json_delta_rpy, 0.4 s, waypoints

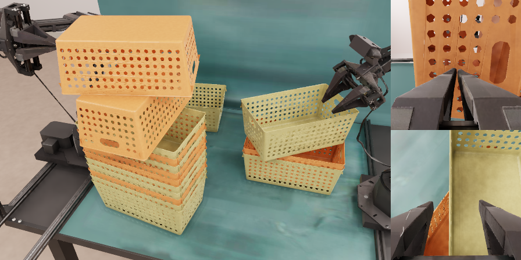R 46 -245 299, -39 69 -61, 83 55 10, 41. L -185 357 496, 6 -99 -10, -3 10 -99, 0. Camera -789 -166 807, 75 26 -60, 30 -95 -4

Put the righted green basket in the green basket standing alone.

{"right": {"position": {"x": 0.6, "y": 0.4, "z": -46.9}, "rotation": {"roll": -0.1, "pitch": 0.3, "yaw": 0.4}, "grip": 0.42}}
